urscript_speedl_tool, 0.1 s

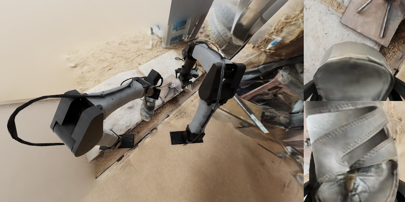R 226 513 376, -3 99 -13, 24 -12 -96, 95. L 13 535 292, 18 91 38, 95 -5 -32, 81. Camera 714, 3 92 40, 100 -3 0

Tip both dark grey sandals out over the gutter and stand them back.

speedl(in_tool([0.047, -0.047, -0.074, 0.19, -0.54, 0.44]), a=5) # right
rq_move(115) # right
speedl(in_tool([0.014, 0.082, -0.063, -0.17, 0.46, 0.26]), a=5) # left
rq_move(150) # left
